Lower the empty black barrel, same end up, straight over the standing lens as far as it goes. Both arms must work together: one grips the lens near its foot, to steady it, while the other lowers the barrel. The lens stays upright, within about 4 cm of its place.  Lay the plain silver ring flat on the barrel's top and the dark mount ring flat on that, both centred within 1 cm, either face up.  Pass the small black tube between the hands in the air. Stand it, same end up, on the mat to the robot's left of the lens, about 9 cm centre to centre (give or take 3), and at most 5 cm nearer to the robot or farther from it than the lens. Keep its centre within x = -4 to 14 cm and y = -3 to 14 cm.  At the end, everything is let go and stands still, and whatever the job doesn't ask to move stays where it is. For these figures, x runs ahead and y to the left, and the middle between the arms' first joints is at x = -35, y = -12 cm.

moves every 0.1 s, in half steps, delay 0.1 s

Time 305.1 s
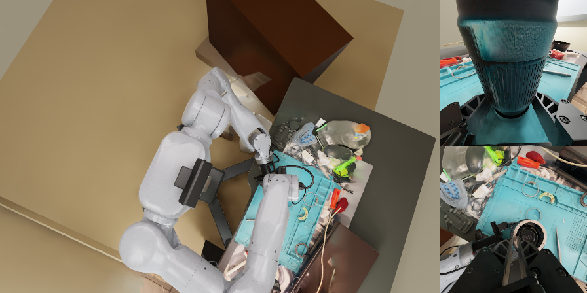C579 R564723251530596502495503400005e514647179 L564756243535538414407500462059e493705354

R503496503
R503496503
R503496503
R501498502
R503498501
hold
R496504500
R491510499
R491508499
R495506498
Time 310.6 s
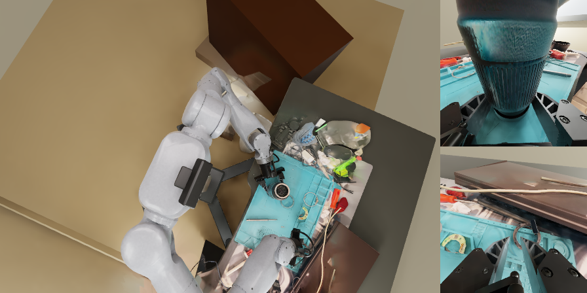C579 R591751186565575485478500403018e494662157 L564756243535538414407500462059e493705354

hold
hold
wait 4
R504512499
R508522499
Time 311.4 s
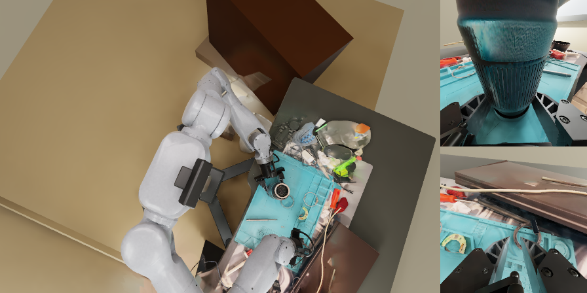C579 R591752186565575485478499402018e495663157 L564756243535538414407500462059e493705354

R508524499
R506518500
R504510499
R504508499
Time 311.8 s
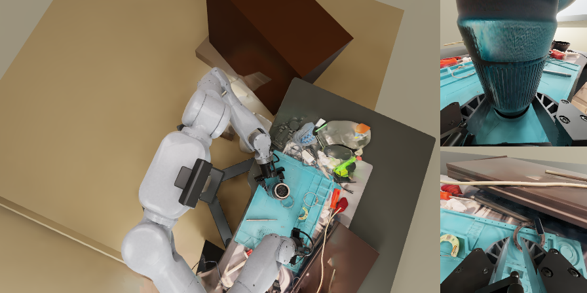C579 R592756186565575485478499402018e496665158 L564756243535538414407500462059e493705354

R506508500
R504510500
R504508500
R504508499
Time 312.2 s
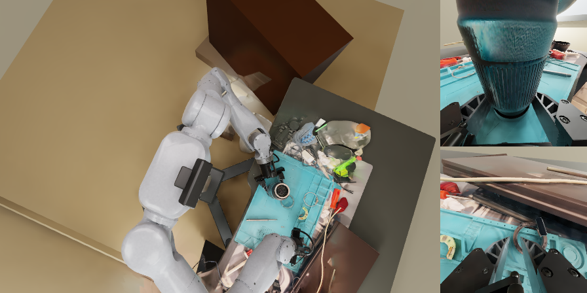C579 R593757186565575485478499402018e497666159 L564756243535538414407500462059e493705354

R506508498
R502506499499500498482
R500502500499500498482
R498502501500500500493
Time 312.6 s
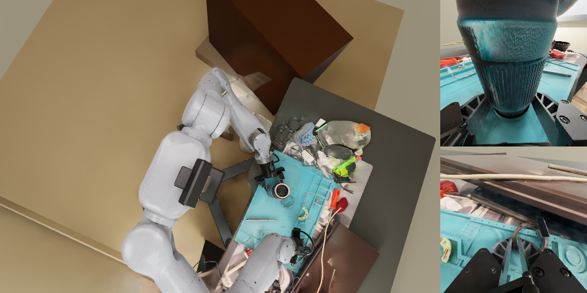C579 R594759185565574485478499402009e497667160 L564756243535538414407500462059e493705354

R498502501501500502493
R498500501500500500493
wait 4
R492484518
R484468536
R482460552
